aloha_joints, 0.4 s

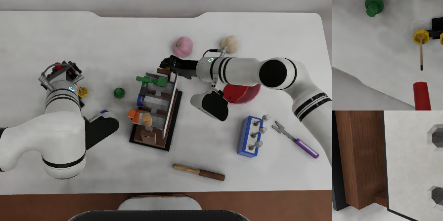R joints 41 106 -115 -54 82 41 206, 461 -21 115, 37 62 -69, 17 69 70, 20. L joints -49 -93 153 108 -9 -99 55, 418 238 190, 69 31 -66, -52 84 -15, 21. Camera 149 3 782, 27 -3 -96, -1 -100 3
[-0.861, -1.620, 2.665, 1.880, -0.158, -1.731, 0.951, 0.36, 0.715, 1.846, -2.001, -0.947, 1.426, 0.711, 3.596, 0.34]

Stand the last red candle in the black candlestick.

[-0.927, -1.824, 2.797, 1.656, -0.069, -1.841, 0.960, 0.00, 0.715, 1.846, -2.001, -0.947, 1.426, 0.711, 3.596, 0.00]
